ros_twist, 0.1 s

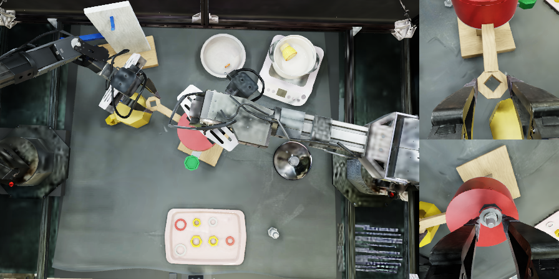R 91 -17 181, 1 1 -100, -70 -71 -1, 26. L 157 126 115, -39 -65 -65, -86 51 1, 36. Camera 3 -17 860, 9 -1 -100, 3 -100 1

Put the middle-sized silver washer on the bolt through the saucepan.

right_twist: {linear: {x: 0.000, y: -0.002, z: -0.016}, angular: {x: 0.00, y: 0.00, z: 0.00}}
right_gripper: {position: 0.000}
left_twist: {linear: {x: 0.000, y: 0.000, z: 0.000}, angular: {x: 0.00, y: 0.00, z: 0.00}}
left_gripper: {position: 0.000}
